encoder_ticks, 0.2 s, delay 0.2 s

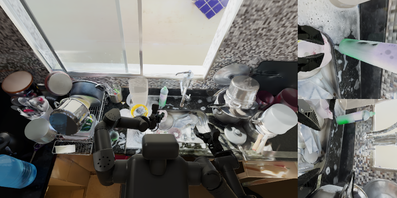R joints 47 -38 -22 -129 -41 11 3, 402 -353 245, 92 20 -35, 21 -98 -1, 95. L joints -75 19 -119 -88 113 -15 42, 541 -64 122, 67 -31 -67, -26 -95 18, 24. Camera -119 48 1413, 53 -1 -85, 2 -100 2
2583,1611,1796,584,1579,2173,2086,95,1191,2263,699,1048,3338,1878,2524,24

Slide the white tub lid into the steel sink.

2583,1611,1796,584,1579,2173,2086,94,1184,2283,700,1010,3329,1871,2545,26
